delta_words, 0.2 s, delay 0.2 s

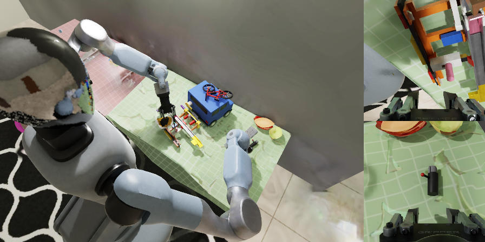R 362 1073 526, 40 86 31, 60 1 -80, 41. L -59 997 615, 20 76 -62, 95 0 31, 37. Camera 1122, 0 84 55, 100 0 0

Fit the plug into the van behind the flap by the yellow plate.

R right 18 down 7 away 11 tipaway 0 open 1 L open 1
